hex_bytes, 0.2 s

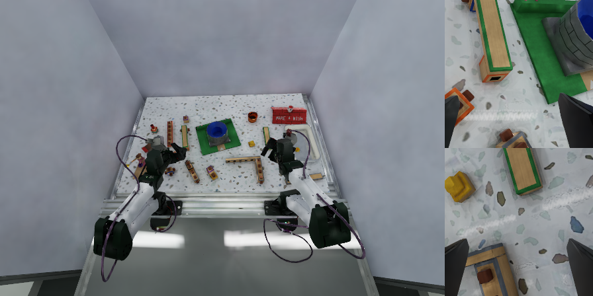R 217 849 471, 1 60 80, 91 33 -26, 86. L -276 821 481, 19 31 93, 91 -40 -6, 86. Camera 932, -4 86 51, 100 5 0

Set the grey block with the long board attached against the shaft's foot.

6677AA69C7806F065A000800800800800800800000
